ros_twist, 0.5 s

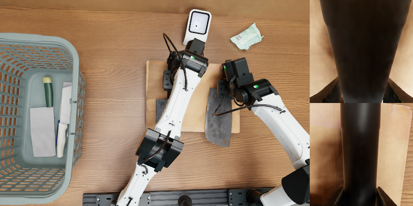R 433 -148 72, 25 -18 -95, 3 -98 19, 31. L 433 66 66, -8 7 -99, -2 -100 -7, 40. Camera 296 205 851, 9 -9 -99, -1 -100 9

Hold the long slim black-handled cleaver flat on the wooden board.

right_twist: {linear: {x: 0.000, y: -0.001, z: -0.007}, angular: {x: 0.01, y: 0.00, z: 0.00}}
right_gripper: {position: 0.064}
left_twist: {linear: {x: -0.004, y: 0.002, z: -0.004}, angular: {x: -0.01, y: 0.01, z: -0.01}}
left_gripper: {position: 0.073}
